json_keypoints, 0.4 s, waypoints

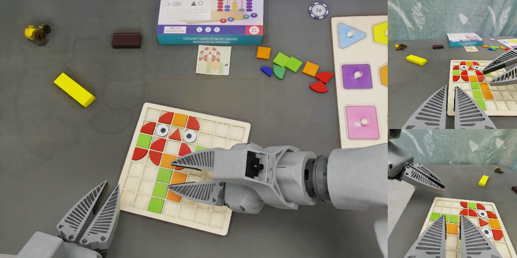R 412 122 53, 3 82 -57, 100 -4 0, 32. L 374 239 59, 81 -13 -58, -16 -99 0, 16. Camera 338 35 623, 27 11 -96, 9 -99 -9
{"right": {"points": [408.2, 23.4, 122.1, 385.6, 122.6, 53.2, 437.8, 120.6, 53.1]}, "left": {"points": [277.1, 254.4, 128.2, 371.2, 221.2, 59.2, 376.9, 256.4, 59.2]}}

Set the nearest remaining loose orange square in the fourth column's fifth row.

{"done": true}
